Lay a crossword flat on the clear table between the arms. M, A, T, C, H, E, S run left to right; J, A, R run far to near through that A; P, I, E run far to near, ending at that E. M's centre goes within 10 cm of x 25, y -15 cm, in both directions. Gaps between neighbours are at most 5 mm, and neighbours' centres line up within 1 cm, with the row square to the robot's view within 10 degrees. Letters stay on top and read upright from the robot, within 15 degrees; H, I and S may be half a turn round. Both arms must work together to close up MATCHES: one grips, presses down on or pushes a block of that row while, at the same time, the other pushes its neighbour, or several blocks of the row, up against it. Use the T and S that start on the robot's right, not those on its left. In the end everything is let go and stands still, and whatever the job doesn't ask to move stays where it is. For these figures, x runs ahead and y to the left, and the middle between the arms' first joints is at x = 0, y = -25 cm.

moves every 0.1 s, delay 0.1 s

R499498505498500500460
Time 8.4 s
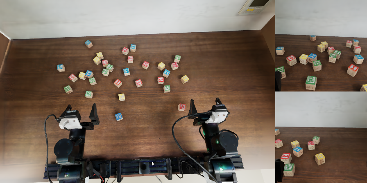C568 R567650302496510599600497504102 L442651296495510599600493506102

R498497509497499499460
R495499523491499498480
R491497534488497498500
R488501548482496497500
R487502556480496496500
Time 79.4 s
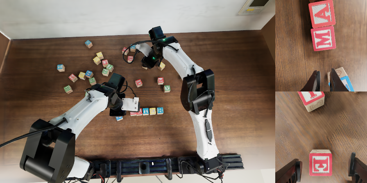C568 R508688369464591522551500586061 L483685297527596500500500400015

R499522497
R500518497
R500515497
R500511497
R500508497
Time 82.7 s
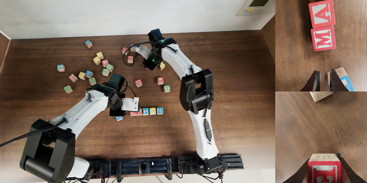C568 R509689365466592517549502587030 L483685297527596500500500400015

R523461450505485503490
R528477439504483503490
R529485433503481503490
R529486429503480503490
R528484429504479503490
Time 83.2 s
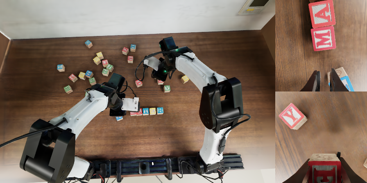C568 R520681342463592511533502594030 L483685297527596500500500400015

R527484430504479504490
R526486431504479504490
R524491436504481504490
R522495440504482504490
R518505454504484504490
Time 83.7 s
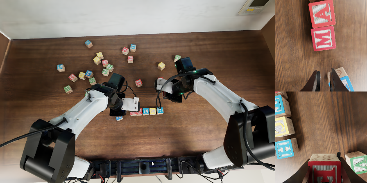C568 R532680314461592504511501599030 L483685297527596500500500400015

R514513465504486504490
R508520477502489503490
R503522486501491503490
R500515491500493503490
R499514490497495503490
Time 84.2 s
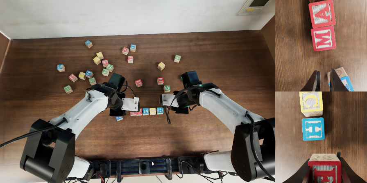C568 R537687303461592501497498600030 L483685297527596500500500400015

R498509490497497503490
R497505491498497503490
R497502492498498503490
R497502493498498503490
R498502493498499503490
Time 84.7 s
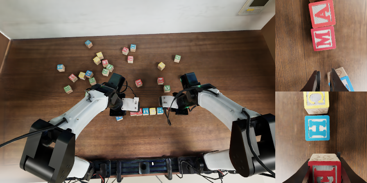C568 R537689302461592498495499600030 L483685297527596500500500400015

R498502493498499503490
R498502493498499503490
R498501493498499503490
R498501495498499502490
R499500497
R500500498
hold
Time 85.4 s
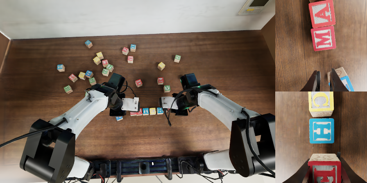C568 R536689301459591497493500600030 L483685297527596500500500400015

hold
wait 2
R498504500
R496507501501500500490
R495511499
R494512499
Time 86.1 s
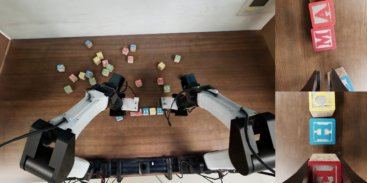C568 R535691301458591497493500600030 L483685297527596500500500400015

R493512497
R494511497
R495508497
R496505498
R497503499
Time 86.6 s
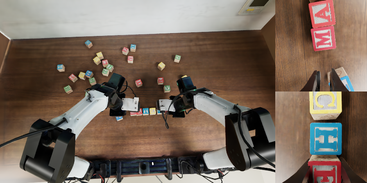C568 R534695300458591497492500600030 L483685297527596500500500400015

R498502500
hold
hold
hold
hold
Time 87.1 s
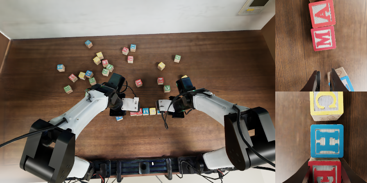C568 R533696299458591497493500600030 L483685297527596500500500400015

hold
hold
hold
R501500500499500499529
R501500500500500499529
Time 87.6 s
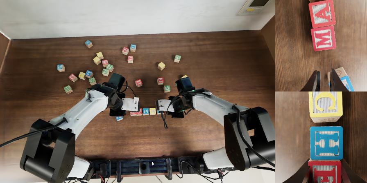C568 R533696299458591497494501600034 L483685297527596500500500400015

R501500501500500499518
hold
hold
hold
R504493506502501501500
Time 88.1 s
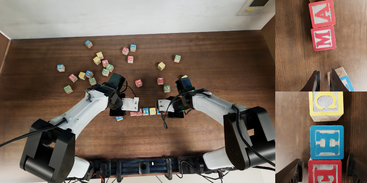C568 R533696299459591497494501600057 L483685297527596500500500400015

R507487509503501501500
R505479510504501501500
R501471513506499502500
R498463515508499502500
R497460514508498502500
R500458514506503500500
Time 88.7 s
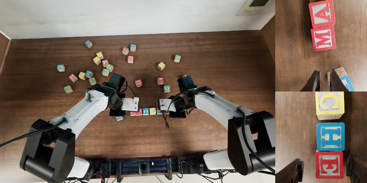C568 R534691298460591494494504600057 L483685297527596500500500400015

R503457516506508498500
R515461534503519494500
R525466549501529491500
R535479562498536488500
R542494562494539486500
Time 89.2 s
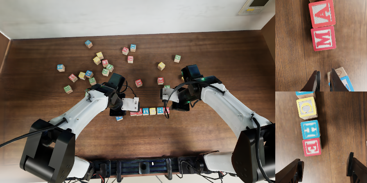C568 R538677307465594501512503599057 L483685297527596500500500400015

R545501561492541485500
R546499562493542485500
R545496562496541485500
R544496559496539485500
R540501552497536487500
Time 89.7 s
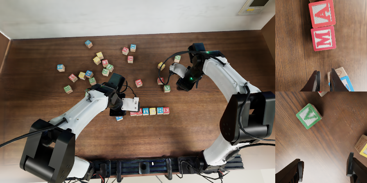C568 R553678331484599502558508581057 L483685297527596500500500400015

R536507549499533488500
R525512535500526490500
R516515524500521492500
R508512511500514494500
R505508507500510496500
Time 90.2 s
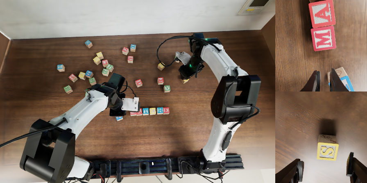C568 R562684345497600500583502556057 L483685297527596500500500400015

R504504502500506497500
R502504500499503498500
R502504500
R502503501
R502503501
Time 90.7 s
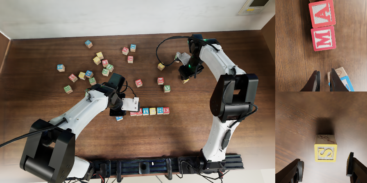C568 R563686345499600498586502551057 L483685297527596500500500400015

R502502501
R502502501
R502502501
R501502501
hold
hold
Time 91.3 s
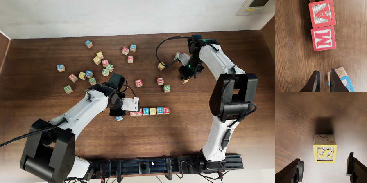C568 R563687344500600498586501550057 L483685297527596500500500400015

R500498502
R500498502
R500498502
R500498502
R500503503
R500508504502500500500
R500514503
R500518499
R501523492497500500500
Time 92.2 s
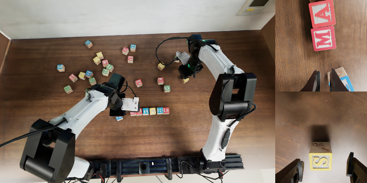C568 R563688347500600502586499550057 L483685297527596500500500400015

R501525489496500500500
R501522489496500500500
R501518489496500500500
R501513490496500500500
R501510490497500500500
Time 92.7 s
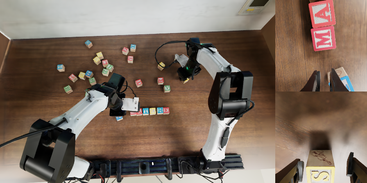C568 R563693347500600501586499550057 L483685297527596500500500400015

R501508491
R501507491
R501506492
R501506492
R501504494
